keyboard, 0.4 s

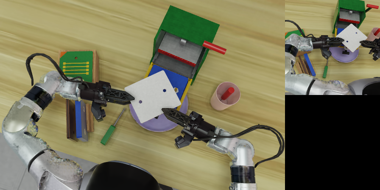R 61 766 164, -88 0 47, 0 100 1, 3. L -32 770 196, 98 1 -19, 1 -100 0, 23. Camera 978, 0 97 26, 100 0 0

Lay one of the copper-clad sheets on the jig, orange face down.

R> d22 f2 w10 k3 e4 l4 x3
